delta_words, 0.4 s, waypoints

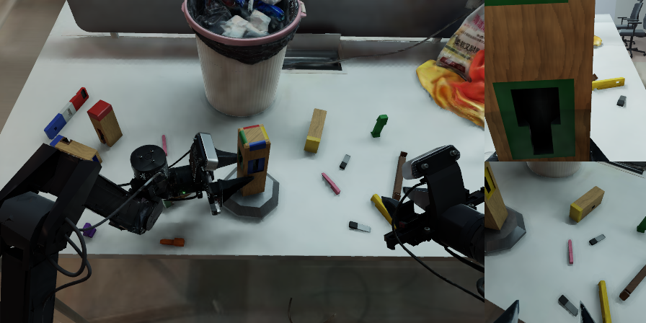R 254 503 294, -34 58 74, 91 0 42, 38. L 15 610 422, 96 1 27, 27 -1 -96, 48. Camera 716, 2 81 58, 100 -2 0

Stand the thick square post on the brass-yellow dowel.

R down 1 near 1 tipaway 0 open 1 L down 8 away 1 tipaway 0 close 14
